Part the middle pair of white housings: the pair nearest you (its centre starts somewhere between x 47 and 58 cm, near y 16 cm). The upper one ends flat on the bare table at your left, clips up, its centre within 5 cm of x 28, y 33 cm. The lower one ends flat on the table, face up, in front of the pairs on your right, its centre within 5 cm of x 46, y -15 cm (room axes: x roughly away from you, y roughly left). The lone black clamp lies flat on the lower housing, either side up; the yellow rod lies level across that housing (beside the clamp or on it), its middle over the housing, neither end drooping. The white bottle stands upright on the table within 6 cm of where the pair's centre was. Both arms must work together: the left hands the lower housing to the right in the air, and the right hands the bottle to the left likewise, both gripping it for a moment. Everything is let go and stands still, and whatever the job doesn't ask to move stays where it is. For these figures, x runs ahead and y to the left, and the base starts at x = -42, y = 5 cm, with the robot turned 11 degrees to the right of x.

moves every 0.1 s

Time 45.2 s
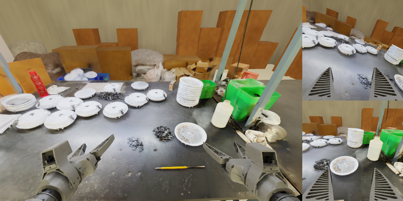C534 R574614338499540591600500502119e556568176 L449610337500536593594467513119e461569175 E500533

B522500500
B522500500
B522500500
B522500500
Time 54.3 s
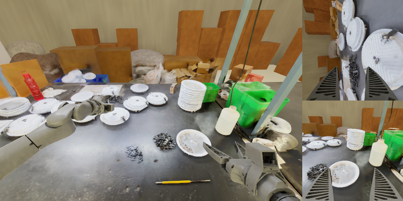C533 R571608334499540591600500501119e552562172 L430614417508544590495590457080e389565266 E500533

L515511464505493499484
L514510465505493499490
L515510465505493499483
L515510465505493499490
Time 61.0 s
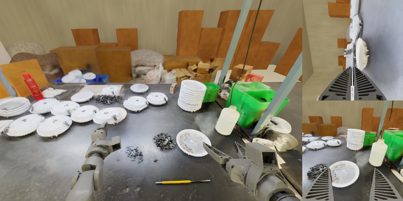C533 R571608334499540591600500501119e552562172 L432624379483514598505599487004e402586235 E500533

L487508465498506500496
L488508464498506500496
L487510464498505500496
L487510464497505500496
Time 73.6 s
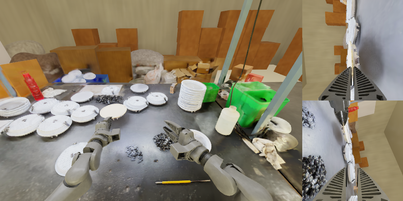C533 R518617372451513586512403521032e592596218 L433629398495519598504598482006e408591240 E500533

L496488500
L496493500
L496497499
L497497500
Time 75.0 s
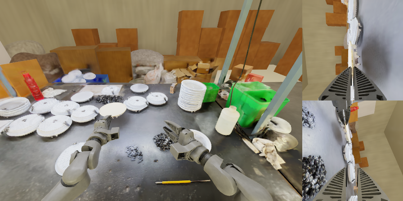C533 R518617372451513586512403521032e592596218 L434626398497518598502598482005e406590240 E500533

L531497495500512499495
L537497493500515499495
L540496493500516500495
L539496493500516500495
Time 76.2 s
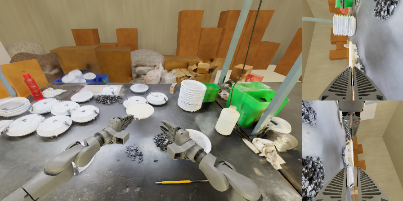C533 R512620377447508584507401514032e590598226 L471621392547517587494599484005e395580245 E500533

R486500527509496497500 L515498498500506499495
R489498523507497497500 L513498498500505499495
R490497519505498499500 L510498498500504500495
R492496516504499500500 L509498498500504500496
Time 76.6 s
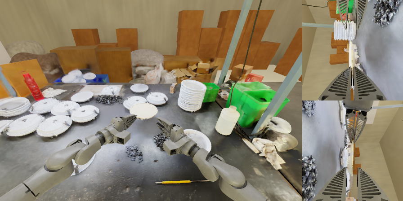C533 R508621385443503582503400506032e588601236 L475620391552517584492599485005e394579247 E500533

R493496513 L508499499499503499496
R494496511502500500500 L507499499499503499496
R494496509 L507500498
R495496508 L507500498500503499496
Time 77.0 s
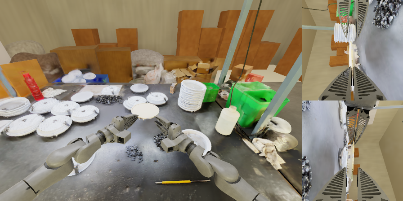C533 R505621388443502582503400504032e586602240 L477620391555517582492599485005e394578249 E500533

R496497506 L507500498
R497498506 L506499499500502499496
R497498505 L505499499
R497497505 L503499499
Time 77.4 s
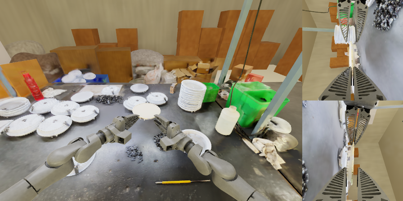C533 R504621390443502582503400504032e584602241 L478620391556516581492599486005e394578250 E500533

R496498505 L502500499
R497498505 L502500499
R498498504500500500468 L502500499
R499498502500500500468 L502500499
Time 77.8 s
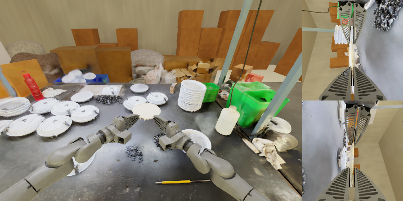C533 R503620392443502582503400504009e584602243 L479620391556516581492599486005e394578250 E500533

R499499501500500500487
R499499500500500500495
R499498500500500500495
R499498500500500500495
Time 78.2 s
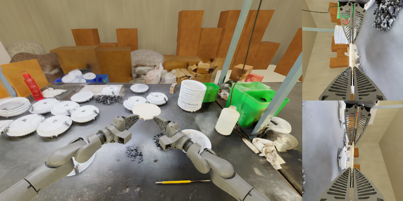C533 R503620392443502582503400504005e584602243 L479620391556516581493599485005e394578250 E500533

R500498500
R500499500
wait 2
L501500500500501500520
L501500500500501500520
L501500500500500500516
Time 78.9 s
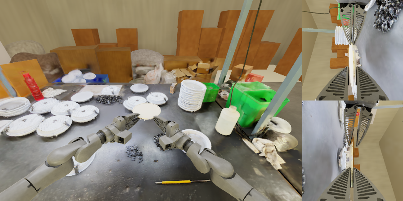C533 R503620392443502582503400504005e584602243 L479619391557516580493599486022e394578250 E500533

hold
L499502500
L499502500
hold
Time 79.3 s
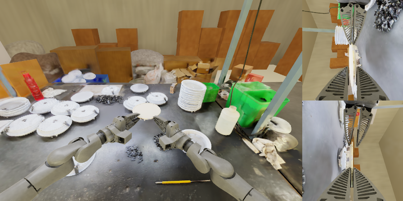C533 R503620392443502582503400504004e584602243 L479619391557516581493599486023e394578249 E500533

L494501493
L488501485
R509502502499501499496 L486501474495501499500
R517504505497502497496 L488503466490502497500
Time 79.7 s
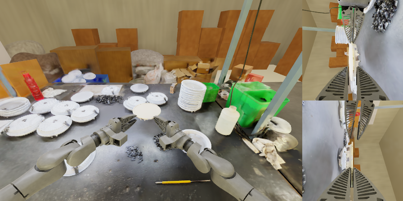C533 R504621392443504582501400505004e584602243 L474619385557518580494598482023e391574245 E500533

R529506508495505494496 L496506463486504495500
R535507509495506493496 L501508465482504493500
R533512508495505494496 L503506469481504492500
R528516506494504494496 L504504470482504492500
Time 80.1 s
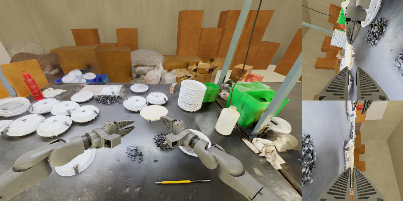C533 R515625394449515585493401513004e588601242 L473620373563530572503591459023e386566239 E500533

R517518504494503495496 L503503473483504493500
R509518503495502497496 L503503474484504494500
R505517501494501497496 L502502479487504495500
R504515499493501496496 L502502482489503496500
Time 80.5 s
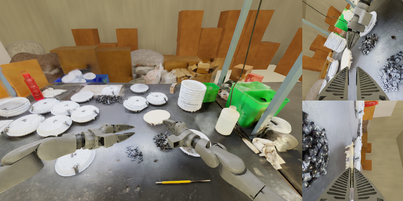C533 R518632395451524584487403521004e589600242 L474621363569539561509580440023e384561239 E500533

R504510498494501497496 L501501487491502496500
R504511498494501497496 L501501489492501497500
R504510499495501497495 L499500492494501498500
R504508500495501498495 L500500493495501498500
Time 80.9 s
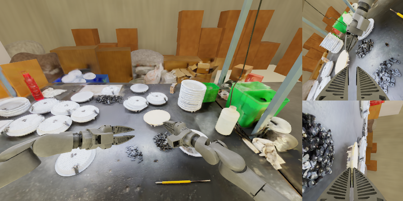C533 R519635394453532582483405527005e590600243 L475622359572542556511573432023e383559239 E500533

R504508499496501498495 L500500494496501498500
R503507500496500498495 L500499495496501498500
R503507500496500498495 L500499495496501498500
R502507500496500498495 L499498496497501498500
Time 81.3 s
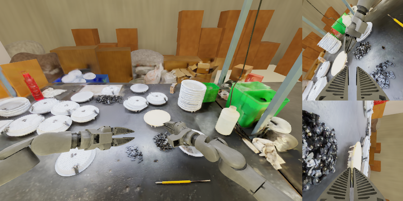C533 R520637393454537581480407532005e590600244 L475622356574543552512568428023e382558239 E500533

R502507499497501499495 L499498496497501499500
R502507499497501499495 L500498496497501499500
R502506499 L500498498
R501503499
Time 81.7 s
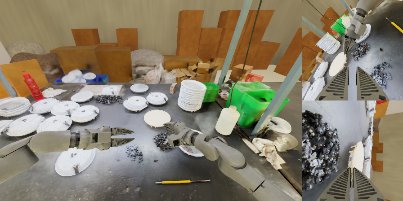C533 R520639393455540580479408534006e590600244 L475622355575544550511566425023e382557239 E500533

R501503500
R501503500
R501502500
hold
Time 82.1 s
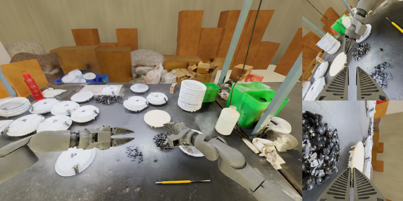C533 R520639393455540580480408534006e590600244 L475622355575544550512566425023e382557239 E500533

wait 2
R501499499500500500514
R501498498500500500508
R505495492500500500509
R508492487
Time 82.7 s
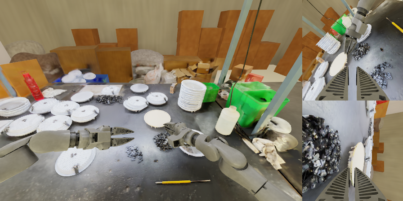C533 R521638391455540579480409535014e592600243 L475622355575544550512566425023e382557239 E500533

R511486485
R510481484
R510474485
R509470485
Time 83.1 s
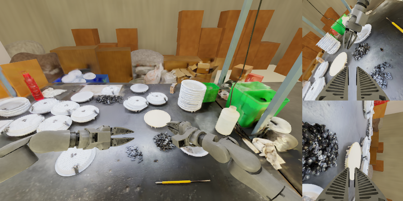C533 R525630385455541579480409535015e596597237 L475622355575544550512566425023e382557239 E500533

R514469486500502503500
R518471487499503506500
R524478488498506510508
R528482490497507513508
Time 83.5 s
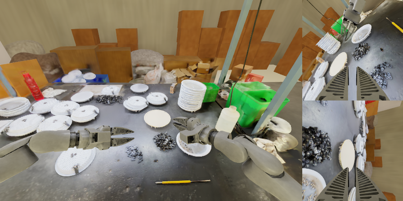C533 R533619382456538581492408538020e599595230 L475622355575544550512566425023e382557240 E500533

R530487491497509515511 L503502498498500499500
R531489493497509516508 L506504496496500498500
R532490493497510517510 L510507493492501497500
R533490494497510517507 L513507491490502496500
